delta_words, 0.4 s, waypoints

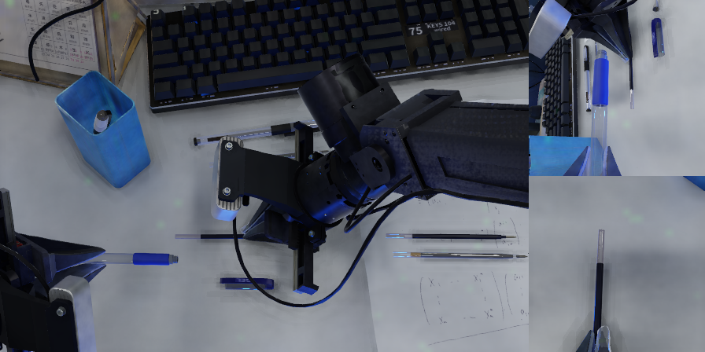R -49 703 364, -67 75 2, 3 0 100, 3. L -186 617 295, 69 47 56, -3 78 -62, 9. Camera 715, -5 85 52, 100 6 0

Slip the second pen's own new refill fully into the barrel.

R right 46 up 94 near 73 cw 1 close 3 L right 0 tipaway 0 close 9
